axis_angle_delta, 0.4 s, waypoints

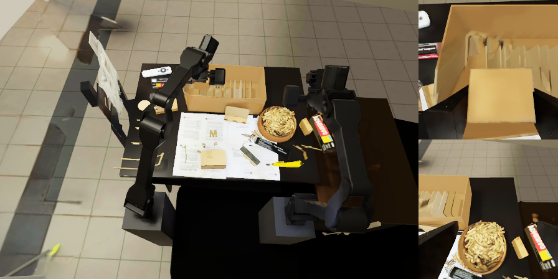R 350 -271 273, 75 1 -66, 1 -100 -1, 86. L 493 90 143, 43 0 -90, -2 -100 -1, 49. Camera -180 35 934, 46 1 -89, 4 -100 1

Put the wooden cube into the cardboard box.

right position: 0.0 0.0 0.0
left position: 0.3 -0.3 -0.5; rotation: -0.30 -0.95 -0.04 0.6; gripper: 4.2
